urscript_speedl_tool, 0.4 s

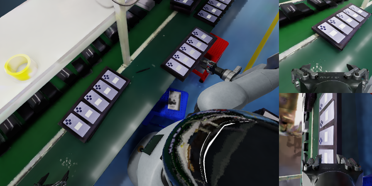R 444 913 618, -56 39 73, 32 91 -25, 43. L -394 824 -70, 3 74 67, 98 -14 11, 102. Camera 971, 0 92 39, 100 0 0

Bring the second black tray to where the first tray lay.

speedl(in_tool([-0.007, 0.085, 0.041, 0.60, 0.00, 0.15]), a=5) # right
rq_move(148) # right
speedl(in_tool([0.000, 0.000, 0.000, 0.00, 0.00, 0.00]), a=5) # left
rq_move(0) # left
